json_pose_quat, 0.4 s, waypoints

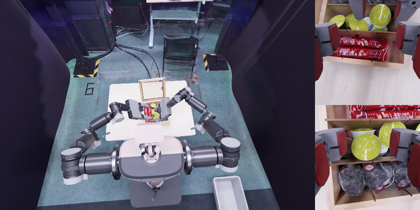R 464 -47 87, 14 35 -93, 99 -1 15, 73. L 468 22 148, 24 -50 -83, -97 -18 -17, 91. Camera -159 -17 1466, 47 -3 -88, -7 -100 0
{"right": {"position": [0.464, -0.047, 0.087], "rotation": [0.075, -0.687, -0.700, -0.177], "gripper": 0.073}, "left": {"position": [0.468, 0.022, 0.148], "rotation": [0.113, 0.719, -0.631, 0.267], "gripper": 0.091}}

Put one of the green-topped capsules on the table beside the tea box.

{"right": {"position": [0.468, -0.050, 0.071], "rotation": [0.064, -0.680, -0.709, -0.176], "gripper": 0.072}, "left": {"position": [0.468, 0.021, 0.148], "gripper": 0.090}}
